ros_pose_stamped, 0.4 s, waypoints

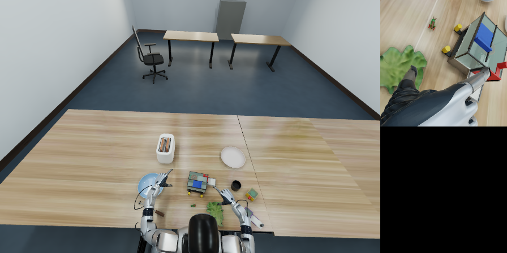R 273 -138 106, 15 66 -74, 84 31 44, 92, tips 19 44 136, 23 160 122, -5 80 89, -20 82 88, -33 86 82. L 361 194 135, 29 -71 -64, 93 5 37, 88, tips -15 47 135, -20 158 122, 7 81 87, 20 83 85, 34 87 79. Camera -50 65 1147, 68 1 -74, 6 -100 3
right_pose: {position: {x: 0.2731, y: -0.1380, z: 0.1057}, orientation: {x: -0.476, y: -0.803, z: -0.342, w: 0.111}}
right_gripper: {position: 0.0920}
right_thumb: {thumb_x: 0.0192, thumb_y: 0.0444, thumb_z: 0.1358}
right_index: {index_x: 0.0229, index_y: 0.1597, index_z: 0.1220}
right_middle: {middle_x: -0.0053, middle_y: 0.0795, middle_z: 0.0892}
right_ring: {ring_x: -0.0197, ring_y: 0.0819, ring_z: 0.0877}
right_little: {little_x: -0.0334, little_y: 0.0856, little_z: 0.0819}
left_pose: {position: {x: 0.3612, y: 0.1943, z: 0.1352}, orientation: {x: 0.675, y: 0.603, z: -0.143, w: 0.400}}
left_gripper: {position: 0.0884}
left_thumb: {thumb_x: -0.0148, thumb_y: 0.0474, thumb_z: 0.1351}
left_index: {index_x: -0.0202, index_y: 0.1577, index_z: 0.1222}
left_middle: {middle_x: 0.0068, middle_y: 0.0810, middle_z: 0.0870}
left_ring: {ring_x: 0.0202, ring_y: 0.0827, ring_z: 0.0848}
left_little: {little_x: 0.0341, little_y: 0.0872, little_z: 0.0787}

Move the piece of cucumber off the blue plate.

right_pose: {position: {x: 0.2365, y: -0.1460, z: 0.0998}, orientation: {x: -0.406, y: -0.891, z: -0.204, w: 0.017}}
left_pose: {position: {x: 0.3397, y: 0.2376, z: 0.1207}, orientation: {x: 0.749, y: 0.597, z: -0.048, w: 0.282}}
left_gripper: {position: 0.0774}
left_thumb: {thumb_x: -0.0129, thumb_y: 0.0530, thumb_z: 0.1358}
left_index: {index_x: -0.0170, index_y: 0.1517, index_z: 0.1264}
